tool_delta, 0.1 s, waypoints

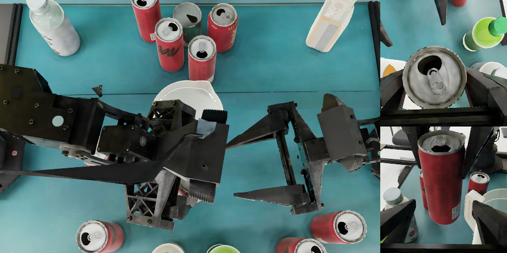R 61 531 92, -96 21 -16, -17 -1 99, 64. L 4 514 78, 53 84 -11, -18 -1 -98, 55. Camera 807, -1 96 28, 100 1 0

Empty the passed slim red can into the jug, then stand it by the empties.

R501500500500500500501 L509499485500504500489
